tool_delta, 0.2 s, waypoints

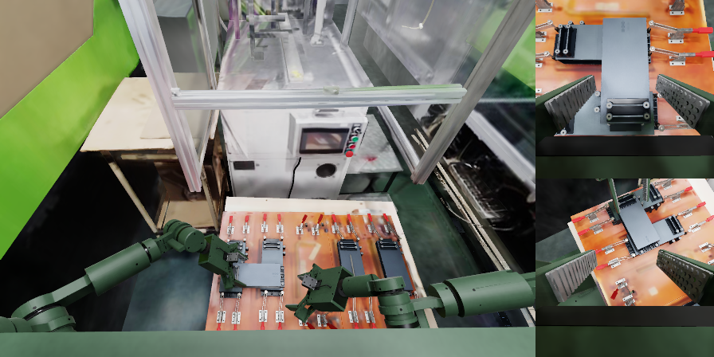R 81 799 248, -45 87 22, 44 0 90, 84. L -80 906 349, 50 87 -1, -1 0 -100, 85. Base. Camera 984, 0 75 66, 100 0 0

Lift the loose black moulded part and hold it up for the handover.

R500500500500500500501 L498500509500500500500 B500500500
